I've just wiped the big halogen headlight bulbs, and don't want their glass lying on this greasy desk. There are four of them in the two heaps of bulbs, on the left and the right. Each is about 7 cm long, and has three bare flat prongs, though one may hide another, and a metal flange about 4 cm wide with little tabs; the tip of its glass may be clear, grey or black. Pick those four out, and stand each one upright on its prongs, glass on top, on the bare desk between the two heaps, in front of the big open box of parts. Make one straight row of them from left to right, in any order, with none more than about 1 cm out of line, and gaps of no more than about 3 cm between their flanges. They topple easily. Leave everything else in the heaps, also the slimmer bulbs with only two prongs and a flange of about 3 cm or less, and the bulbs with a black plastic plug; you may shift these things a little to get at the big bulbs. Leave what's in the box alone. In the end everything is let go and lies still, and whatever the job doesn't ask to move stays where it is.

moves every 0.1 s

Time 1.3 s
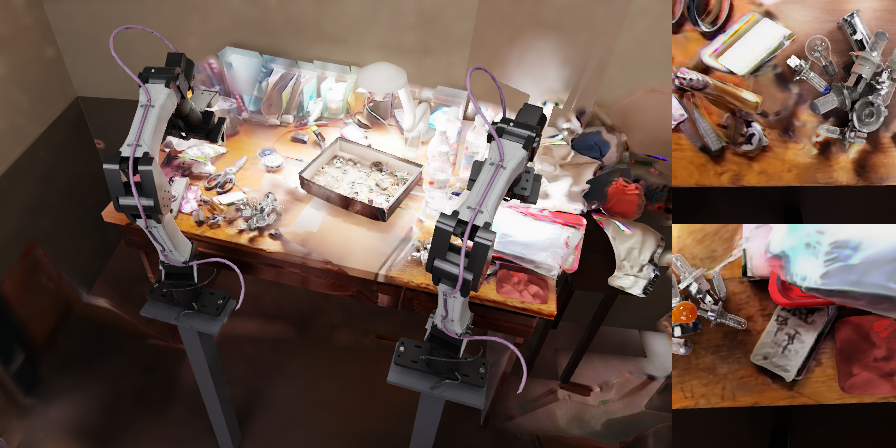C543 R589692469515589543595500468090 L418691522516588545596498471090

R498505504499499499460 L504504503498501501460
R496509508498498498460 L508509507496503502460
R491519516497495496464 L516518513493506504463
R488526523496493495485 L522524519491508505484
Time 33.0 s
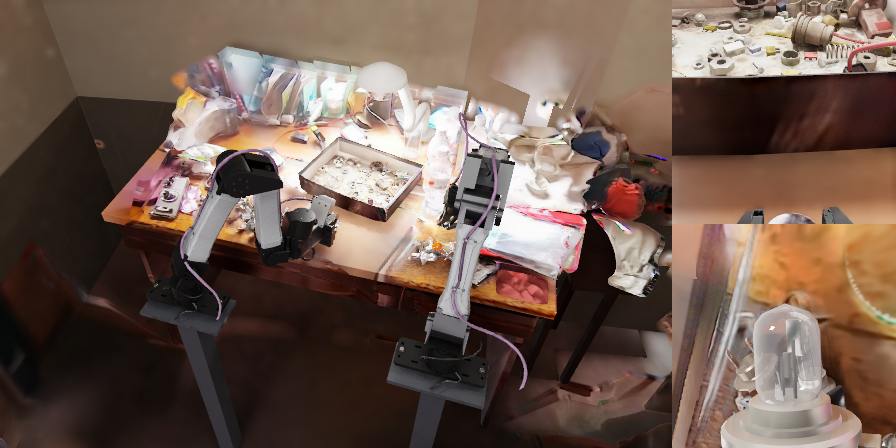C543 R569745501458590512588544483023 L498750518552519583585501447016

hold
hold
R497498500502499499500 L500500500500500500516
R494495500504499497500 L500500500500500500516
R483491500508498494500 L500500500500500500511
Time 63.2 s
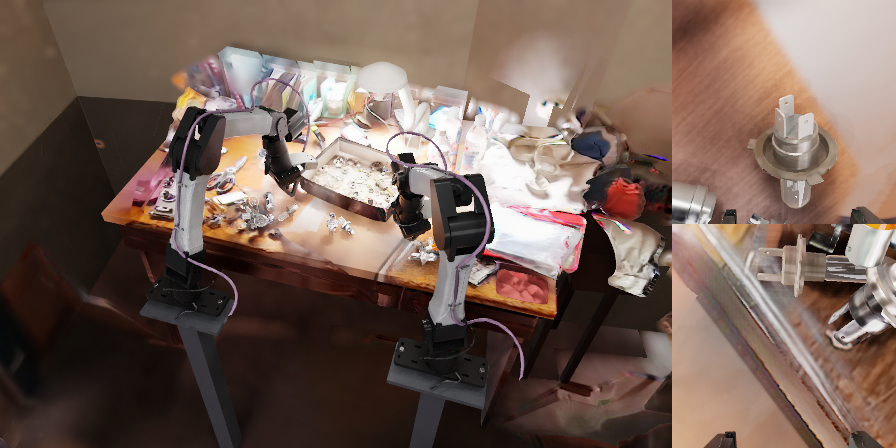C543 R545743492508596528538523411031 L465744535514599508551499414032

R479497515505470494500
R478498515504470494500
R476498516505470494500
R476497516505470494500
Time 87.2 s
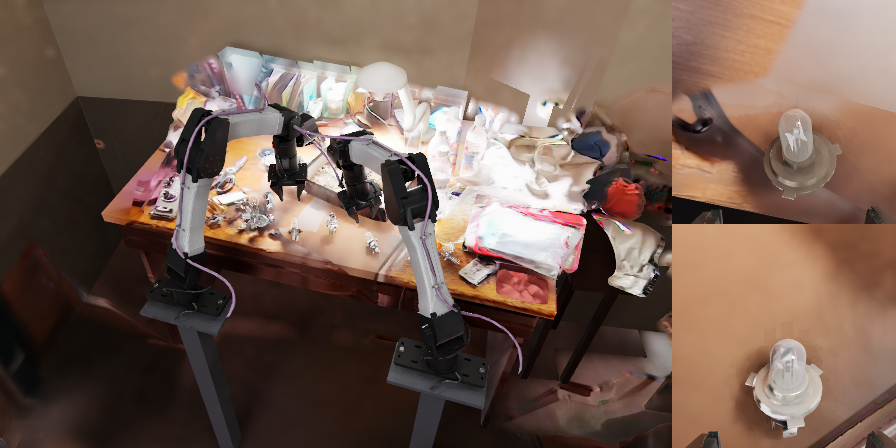C543 R518744507519598508592479534040 L468740521503600496600497503041

L504511495494487502500
L503510494495489503500
L502510494495493503500
L501509494496496503500
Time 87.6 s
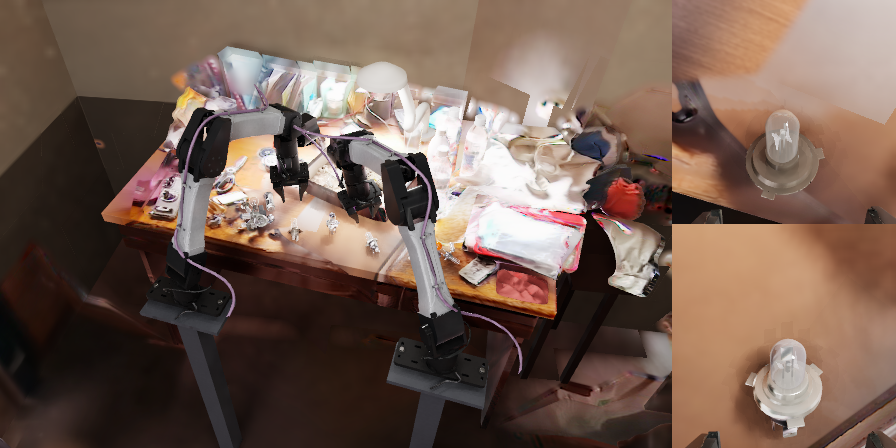C543 R518744507519598508592479534040 L469740521504600495599497514041

L500509494496498503500
L500509494496500503500
L500509494496500503500
L500508495497501503500
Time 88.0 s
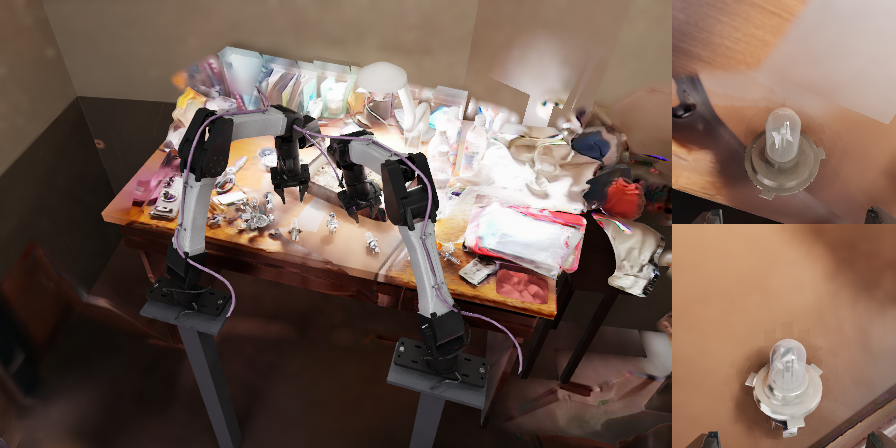C543 R518744507519598508592479534040 L469742521502600493599499515041

L500505496
L499501498
L499500500
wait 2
R501504498502500502494 L499504499502500500494
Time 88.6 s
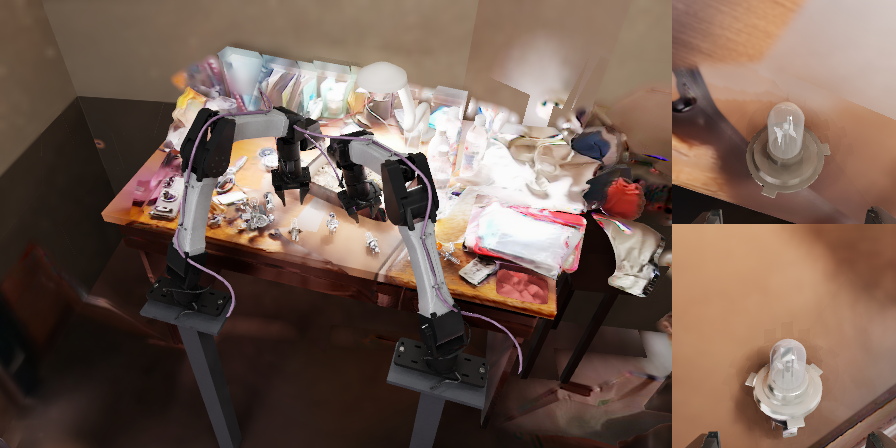C543 R518744507520598508592479534040 L469743520501600491599500515040

R502508497505500503494 L499509497504501500494
R503509495507500504500 L499513495505502500500
R501503501511500506500 L500513494507502500500
R497497509512500506500 L502506500508501499500
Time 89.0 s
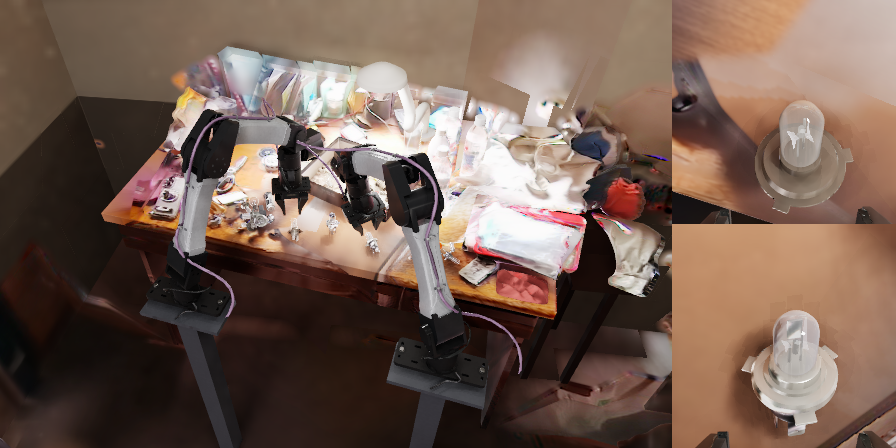C543 R521750501520598508592479534035 L468749516498600490599503513035

R496497514510500505500 L503502505509500498500
R497504516508500504500 L503505508508500497500
R499511514506500503500 L501512506506500497500
R502516511504500502500 L500515505505500498500
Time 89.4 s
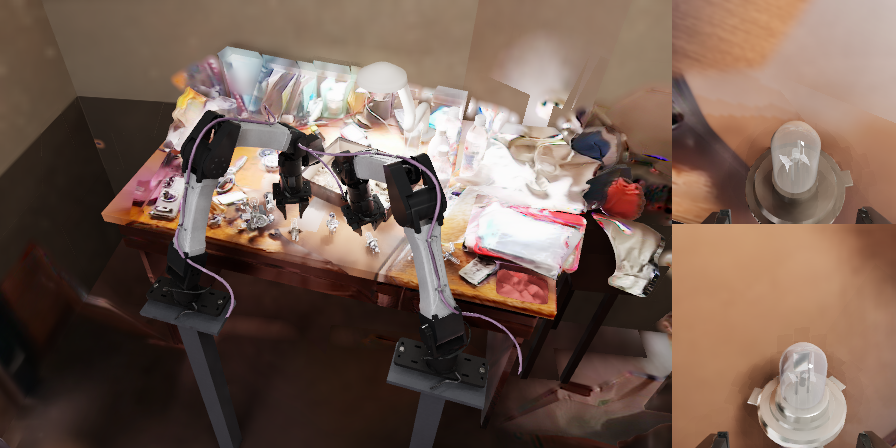C543 R520753503517598513592480533035 L469752516499600493599502512035

R502516512503500502500 L501515505505500498500
R502516512503499501500 L502514506505500498500
R502514510 L501511505504500499500
R504516507 L500511504504500499500
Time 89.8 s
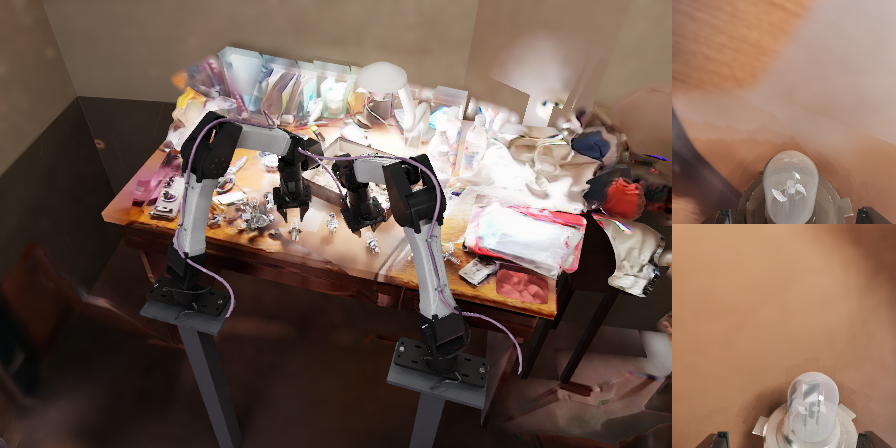C543 R519755504516598516592480533035 L469755517501600495599500512035

R505516507 L500512504
R506516506 L498514502
R506517507 L499513503
R506516506 L498513502
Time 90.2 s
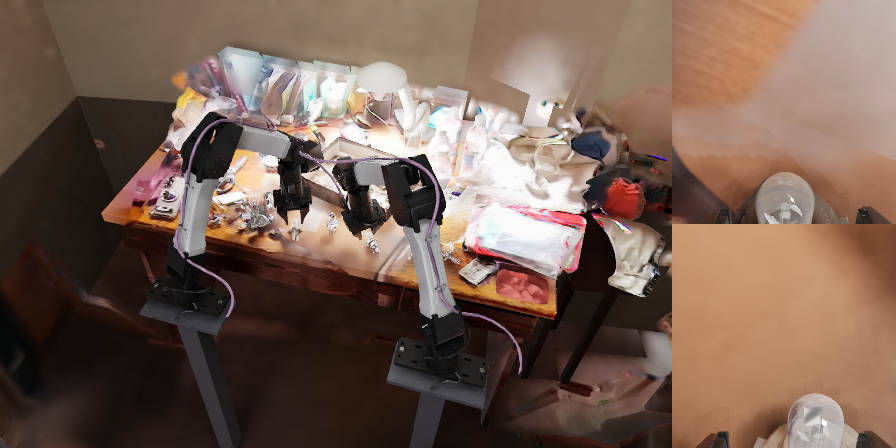C543 R520758505516597516592480533035 L469758517502600496599499512035

R505515506 L498513502
R505512505 L498511501
R504510504 L498509501
R505509504 L497507501
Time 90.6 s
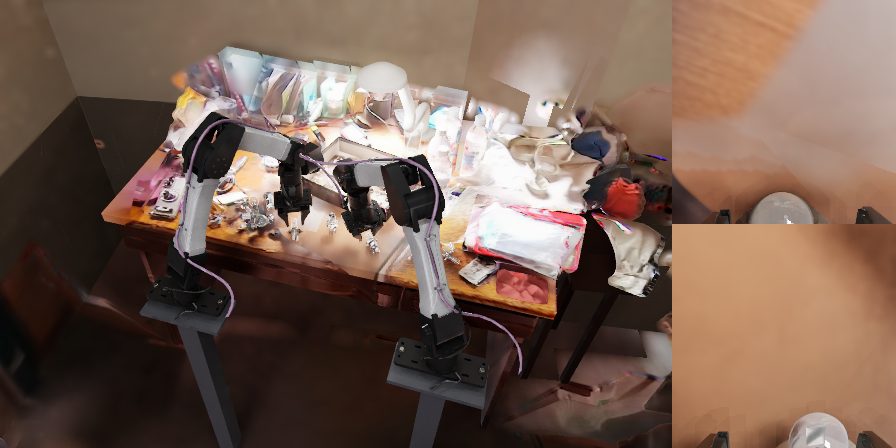C543 R520759505515597516592480533035 L470759517502600497599498512035

R505508504 L497507501
R505508503 L497506500
R505508503 L497506500
R504507503 L497505500
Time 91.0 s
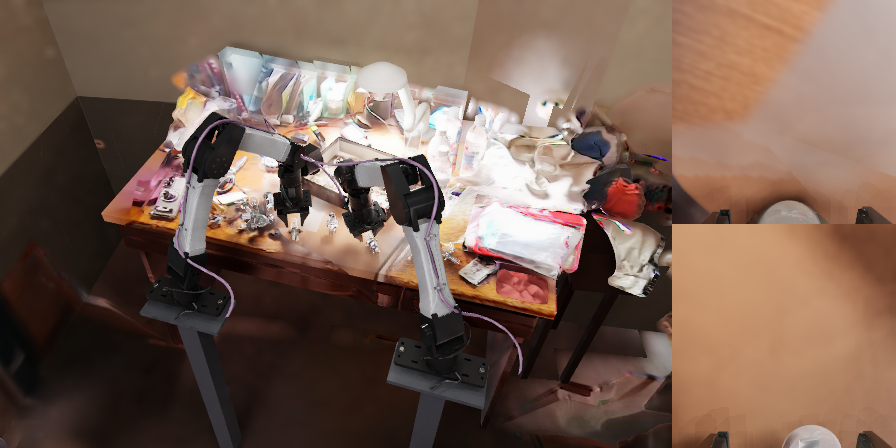C543 R520761506516597516592480533035 L469760517501600497599499512035

R502504502 L499503501
hold
hold
hold
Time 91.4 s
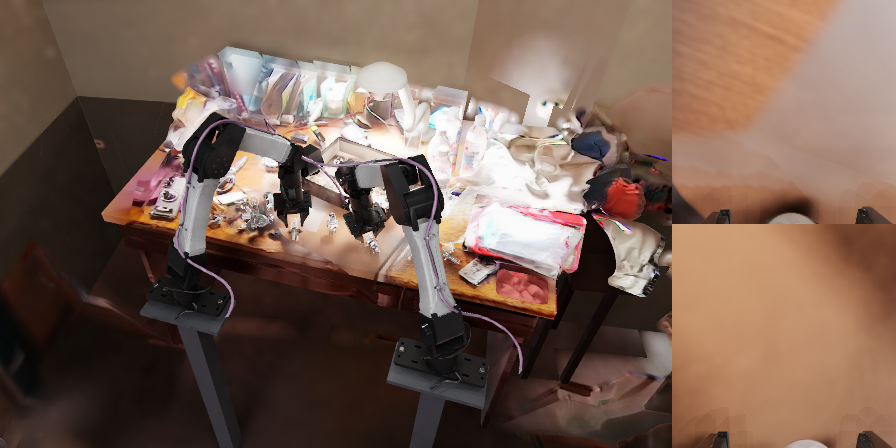C543 R521762506516598515592480534035 L469761518501600498599499512035

R499499501500500501494 L499500499499500501494
R499499500500500501494 L499500499499500500494
R499499500500501501488 L500500499499500500488
R499499500500501501488 L500499499499500500488
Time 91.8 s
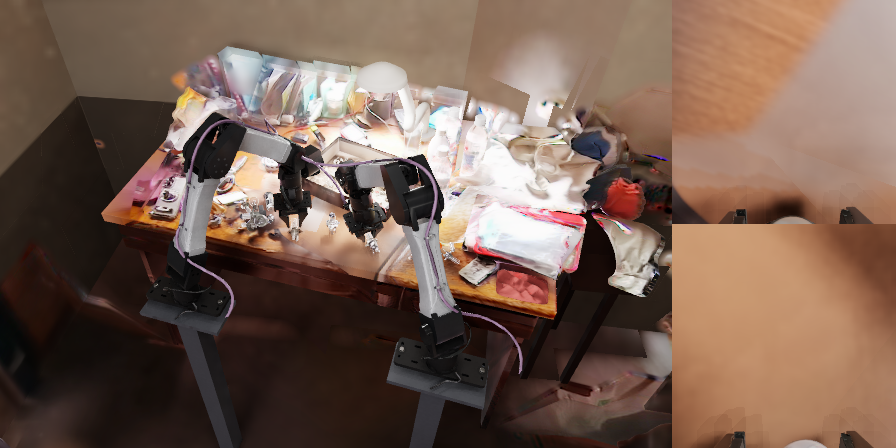C543 R521762506516598515592480534026 L469761518501600498599499512026

R499499500500501501488 L500499500499500500488
R499499500500500501489 L500499500500500500489
R499499500500500501491 L500499500500500500490
R499499500500500501491 L500499500500500500491
